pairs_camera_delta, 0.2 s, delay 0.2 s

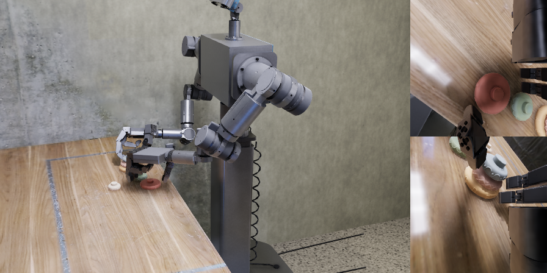R -328 89 2178, -8 96 -28, 85 -8 -52, 53, tips -106 -40 150, -136 -104 150, -103 -113 149, -51 -80 42, -35 -101 41. L -215 172 1974, 2 94 34, -97 11 -22, 104, tips -107 33 154, -159 143 144, -136 164 145, -47 84 40, -29 104 40. Base. Head 0 60. Camera 878, 0 -94 -34

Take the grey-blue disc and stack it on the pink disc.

R: position x=+0 y=+2 z=+1 rotation rx=-0.1 ry=+0.0 rz=+0.0 grip=-4 thumb thumb_x=+0 thumb_y=+1 thumb_z=+0 index index_x=+0 index_y=+0 index_z=+0 middle middle_x=+0 middle_y=+0 middle_z=+0 ring ring_x=+0 ring_y=+0 ring_z=-1 little little_x=+0 little_y=+0 little_z=+0 | L: position x=+1 y=+2 z=+3 rotation rx=+0.1 ry=+0.2 rz=+0.2 grip=-2 thumb thumb_x=+0 thumb_y=+0 thumb_z=+0 index index_x=+0 index_y=+0 index_z=+0 middle middle_x=+0 middle_y=+0 middle_z=+0 ring ring_x=+0 ring_y=+0 ring_z=+0 little little_x=+0 little_y=+0 little_z=+0 | base forward=+0 left=+0 turn_left=+0.0
